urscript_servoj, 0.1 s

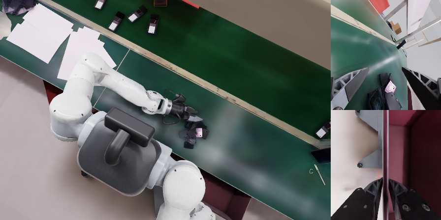R joints 8 78 -64 -113 -63 -25 34, -98 -342 -75, 5 14 -99, 100 0 5, 11. L joints 40 -61 21 -95 -109 -17 -6, 281 -167 49, 27 -92 -29, -41 -39 82, 80. Camera 60 -103 1126, 15 9 -98, 49 -87 0
servoj([0.1400, 1.3685, -1.1172, -1.9742, -1.1075, -0.4404, 0.5908]) # right
rq_move(221) # right
servoj([0.7034, -1.0621, 0.3696, -1.6593, -1.8997, -0.2905, -0.0996]) # left
rq_move(0) # left

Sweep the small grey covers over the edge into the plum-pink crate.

rq_move(255) # right
servoj([0.7135, -1.0704, 0.3723, -1.6391, -1.8998, -0.2930, -0.1109]) # left
